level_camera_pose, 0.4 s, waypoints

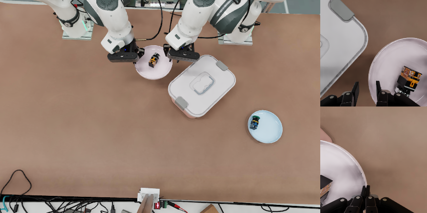R -114 811 500, 12 99 0, -99 12 4, 3. L 76 780 490, -16 99 0, -99 -16 5, 34. Camera 1052, 1 95 31, 100 -1 0
R471703375512599500401512504003 L519695373484599500401484505034

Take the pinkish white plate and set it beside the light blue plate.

R472703375512599499401512504000 L517703373483599501401483505034
